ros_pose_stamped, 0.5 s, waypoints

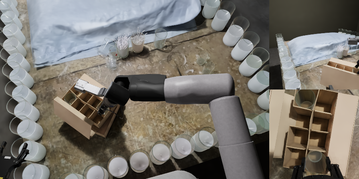R 468 97 160, 23 25 -94, 75 -66 0, 48. L 363 427 294, 90 -36 -26, -37 -93 0, 70. Camera 119 56 1093, 38 -11 -92, -29 -96 0
right_pose: {position: {x: 0.4684, y: 0.0972, z: 0.1597}, orientation: {x: -0.898, y: -0.405, z: -0.157, w: 0.070}}
right_gripper: {position: 0.0480}
left_pose: {position: {x: 0.3628, y: 0.4267, z: 0.2935}, orientation: {x: 0.779, y: -0.151, z: 0.598, w: 0.115}}
left_gripper: {position: 0.0704}

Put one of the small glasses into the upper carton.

right_pose: {position: {x: 0.4679, y: 0.0971, z: 0.1574}, orientation: {x: -0.898, y: -0.405, z: -0.156, w: 0.070}}
right_gripper: {position: 0.0371}
